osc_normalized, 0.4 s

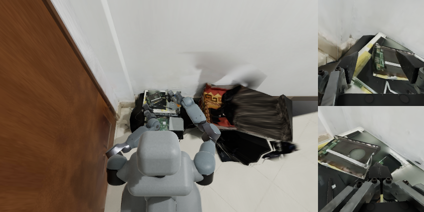R 725 -28 258, 55 66 -52, 77 -64 0, 0. L 641 124 284, 89 24 -39, 38 -86 34, 65. Camera -111 -15 1631, 47 2 -88, 0 -100 -2

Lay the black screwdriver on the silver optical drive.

[-0.164, -0.057, 0.013, -0.061, 0.045, 0.116, 0.49, -0.235, 0.121, 0.110, 0.038, -0.082, 0.272, -0.27]
